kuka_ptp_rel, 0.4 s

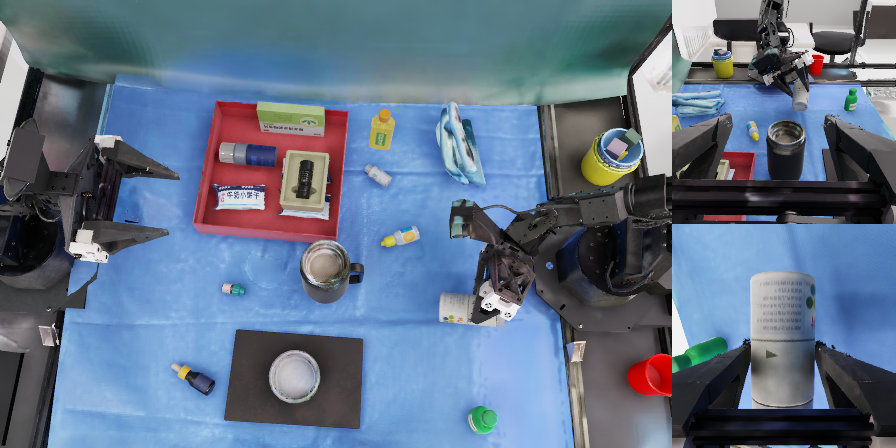R joints -11 -20 70 57 39 -34, -74 -252 71, -47 36 -81, 80 -23 -56, 46. L joints -2 -59 69 1 -8 -1, -9 185 301, -3 -100 -6, -100 3 -1, 69. Camera -272 -29 942, 35 0 -94, 3 -100 1

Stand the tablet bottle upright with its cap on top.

R: PTP_REL {A1 -1.05, A2 2.97, A3 -1.01, A4 -0.16, A5 10.88, A6 19.93}
R: GRIP(0.0)
